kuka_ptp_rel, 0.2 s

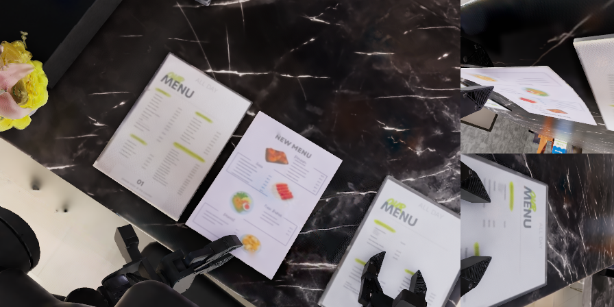R joints 12 -43 33 -98 -40 3 -22, 399 -244 18, 79 11 -60, 14 -99 1, 71. L joints 28 31 -50 -106 116 -30 -14, 223 43 32, 80 -38 -46, 51 5 86, 24. Camera 173 10 1172, 17 13 -98, 61 -79 0

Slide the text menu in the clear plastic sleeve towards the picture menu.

R: PTP_REL {A1 0.15, A2 1.51, A3 1.15, A4 -0.95, A5 1.36, A6 0.49, A7 -2.32}
R: GRIP(70.5)
L: PTP_REL {A1 2.92, A2 0.04, A3 -1.15, A4 -0.31, A5 -1.36, A6 -1.46, A7 -2.27}
L: GRIP(25.1)
